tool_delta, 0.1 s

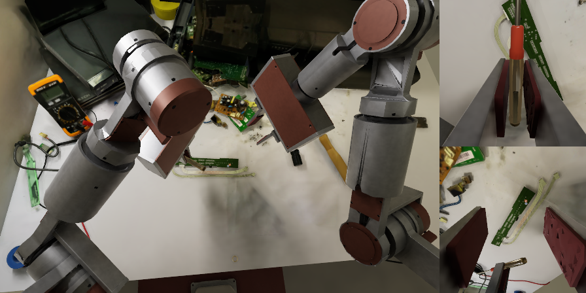R 135 472 216, -24 97 -3, 44 8 -89, 41. L -27 525 169, 13 99 -7, 49 0 87, 10. Camera 624, 10 93 35, 99 -10 0

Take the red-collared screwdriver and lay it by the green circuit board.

R473484509502495526501 L494534496495499470490
